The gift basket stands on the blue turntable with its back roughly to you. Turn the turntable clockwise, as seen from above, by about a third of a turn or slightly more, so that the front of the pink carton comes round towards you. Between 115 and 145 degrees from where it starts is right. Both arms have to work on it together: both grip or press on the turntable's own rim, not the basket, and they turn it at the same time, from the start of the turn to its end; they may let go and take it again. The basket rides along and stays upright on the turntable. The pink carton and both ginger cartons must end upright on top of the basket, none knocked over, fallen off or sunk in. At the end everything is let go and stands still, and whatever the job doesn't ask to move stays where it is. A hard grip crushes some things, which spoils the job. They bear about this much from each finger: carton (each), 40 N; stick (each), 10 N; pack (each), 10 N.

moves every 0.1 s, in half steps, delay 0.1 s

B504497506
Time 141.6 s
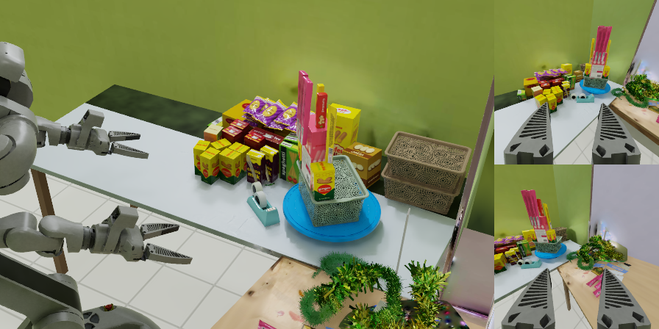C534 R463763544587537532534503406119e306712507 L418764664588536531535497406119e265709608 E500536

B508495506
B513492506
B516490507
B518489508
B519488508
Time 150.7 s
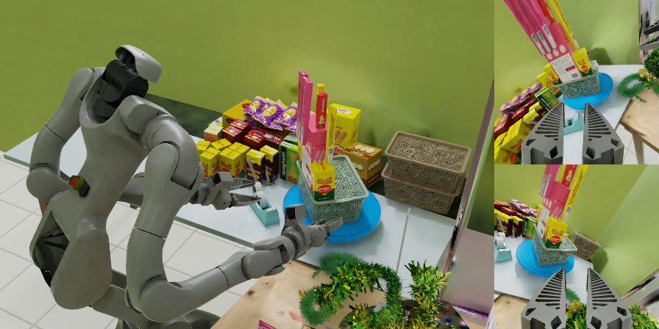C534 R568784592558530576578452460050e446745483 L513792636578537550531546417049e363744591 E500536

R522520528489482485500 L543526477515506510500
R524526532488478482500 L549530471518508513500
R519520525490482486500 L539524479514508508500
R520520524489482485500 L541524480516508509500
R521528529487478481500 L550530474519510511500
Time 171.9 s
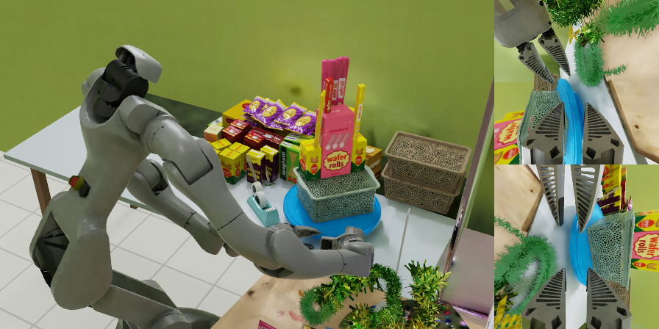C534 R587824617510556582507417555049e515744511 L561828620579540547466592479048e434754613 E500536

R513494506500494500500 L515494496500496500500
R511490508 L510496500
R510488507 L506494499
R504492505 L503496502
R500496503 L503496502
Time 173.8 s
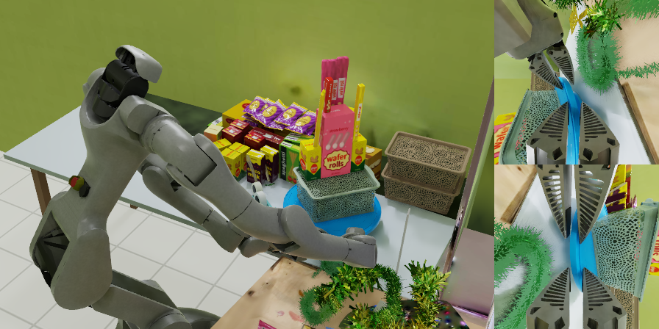C534 R589831626508556583506417555028e521741530 L569831626577540550467592477027e447746610 E500536

R502496501501500498494 L505496496501502498488
R501500498500500500494 L503498495500502500494
R501500498500500500494 L502500494498502499494
R496500499500502500504 L498500496500504500494
R491500499500504500500 L494500498500506500504
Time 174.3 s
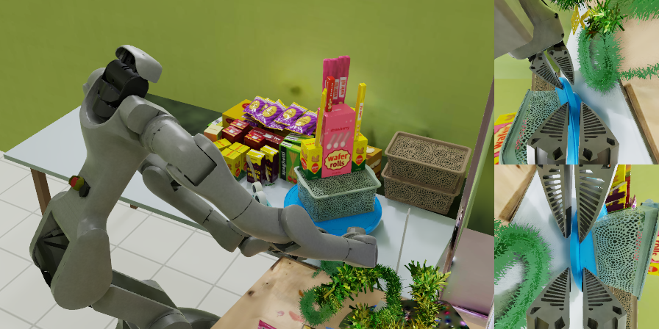C534 R590831626508555583505417555027e520741528 L570830626577540549467592478025e446747611 E500536

R482502497502508501500 L487502501500508500500
R478504497502512501500 L481504503500512500500e460526547
R470506494499514502500 L474506506500514500500e449528562
R466506493499516502500 L471508514500516503504
R460506494502518501500 L467508516500520503500
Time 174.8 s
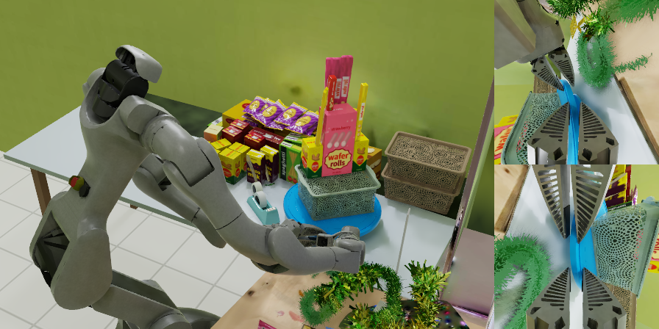C534 R587830625517556581511417555027e511748517 L567829626582539542466592481023e437752621 E500536

R457508495502520501500 L463508518500522503500
R453508497500522503500 L461508521502522501500
R454506500499522502500 L462508522502522501500
R454506500500522503500 L462508522500522503500
R456506501502522501500 L464508524500522503500
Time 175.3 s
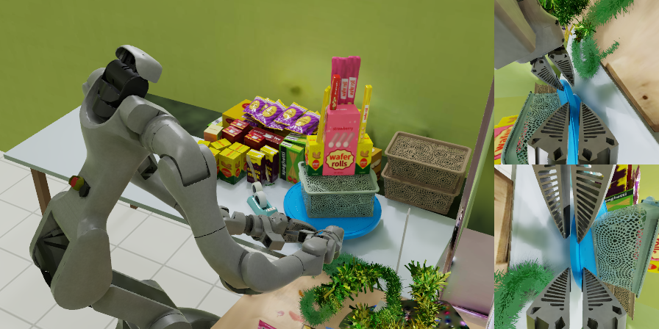C534 R579830625532555577521417551026e493754506 L560829629589539525463592488023e422754640 E500536

R456506503502522501500 L467508523502522501500
R458504505500522503500 L468508524499522502500
R458504507500522503500 L470506525499522502500
R459502510500522500500 L471506528500522503500
R460502511502522501500 L472506529500522503500
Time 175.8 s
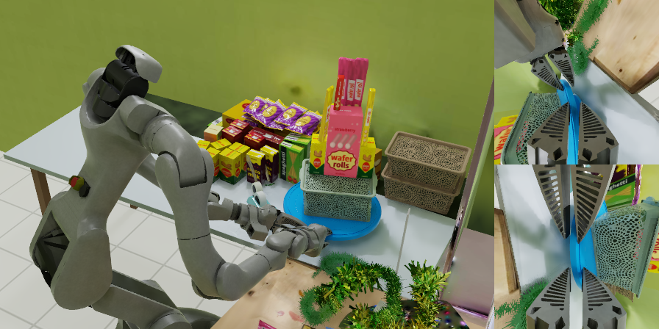C534 R571831626547555569531417546026e476758506 L553829633592539507461592496023e412748656 E500536

R462502512500520503500 L474504530499520502500
R471500509500512503500 L482504522500512500500
R476500510502510501500 L486504520502510501500
R476502510500510500500 L486504520500512503500
R476500510502510501500 L486502520499510502500
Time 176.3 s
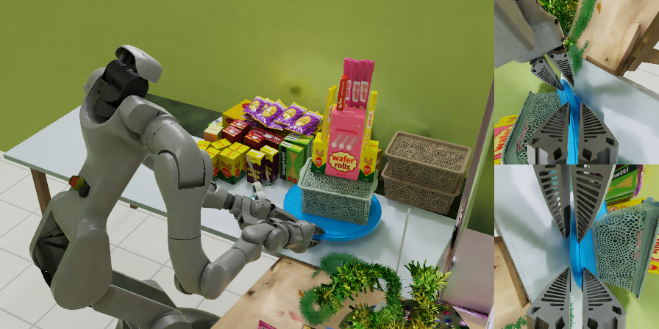C534 R565831627556555561537417541026e465759510 L548830638592539493461592502023e409741665 E500536

R479500510502508501500 L489502516500508500500
R483500507500508500500 L491504516500506500500
R484502509500506500500 L492504514500506503500
R484502509500506503500 L491504513500506503500
R484502509500506500500 L491504513499506502500
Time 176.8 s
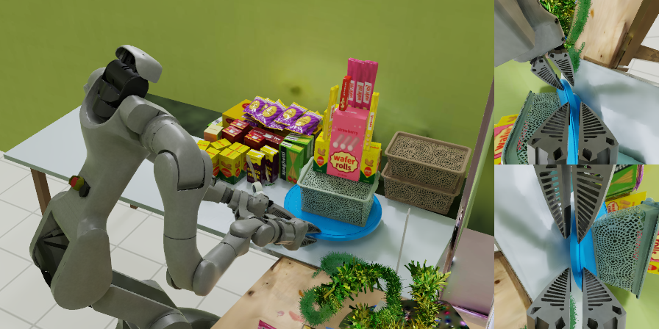C534 R562831629561555557540417538026e460759514 L546829640591539486461592505022e409738669 E500536

R485502507500506500500 L492504511499506502500
R489502505 L494504508
R492500504 L497504505
R493500503 L498504503
R493502503 L498504503
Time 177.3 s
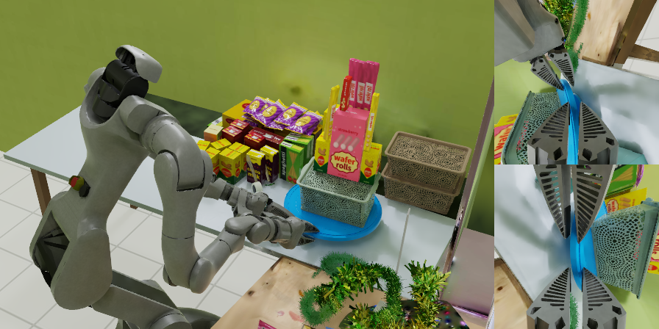C534 R561831629563555555542417536026e457759517 L546830642590539483461592506022e409736671 E500536

R493502503 L498504503
R493500503 L498504503
R493500503 L498504503
R493502503 L498504503
R495500504 L498504503
R495500504 L498502503
R493500503 L498502503
R493500503 L498504503
R495502504 L498504503
R495500504 L498504503
R495500504 L498502503
R496500502500498500530 L498502503500498500533
R496500502500498500530 L498502503500498500533
R500500500500500500517 L498502503500498500518
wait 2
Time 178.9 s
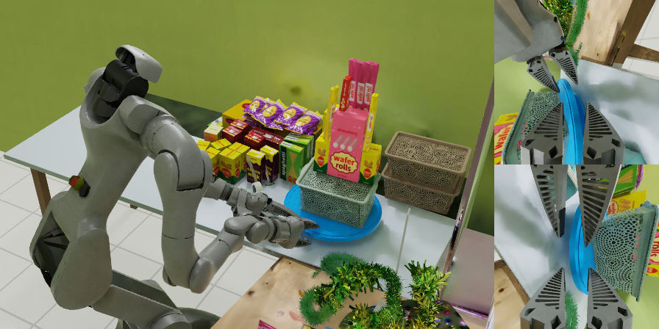C534 R560831630562555555542417537054e457759516 L545830642590540483461592506053e409736671 E500536

hold
hold
R491490489500498500500 L483494503
R479480478 L468488504500496500500
R475466466499494502500 L458482505502492501500
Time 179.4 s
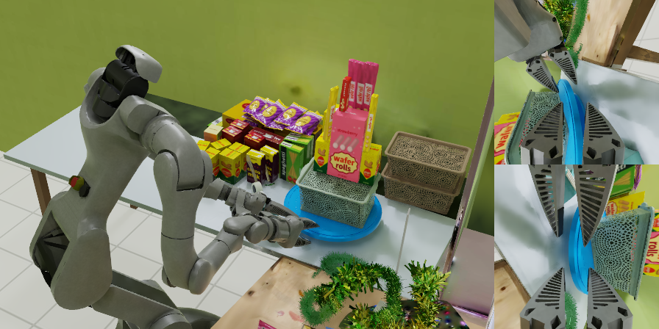C534 R558829629562555556541417536054e457759514 L543829642591539483461592506053e407736671 E500536

R480456462497492500500 L457482502502492501500
R485458465498492499500 L463484501499494502500
R489476478 L476492503
R491472471500494500500 L474468499502494501500
R488456462500492500500 L463440496502490501500
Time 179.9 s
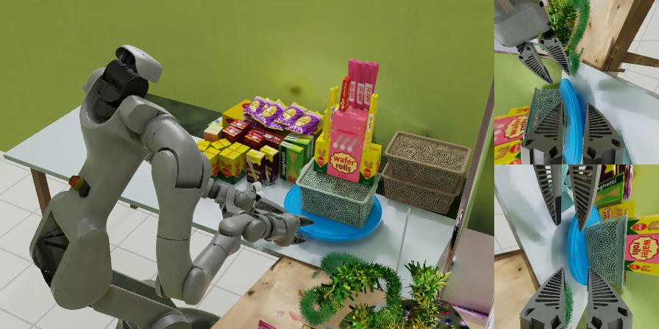C534 R554820622559555559539417539054e455757503 L535824641591540488461592503053e398733673 E500536

R489472473498494499500 L472458495
R494494491 L487490501
L498500506
L501500506
L502500504
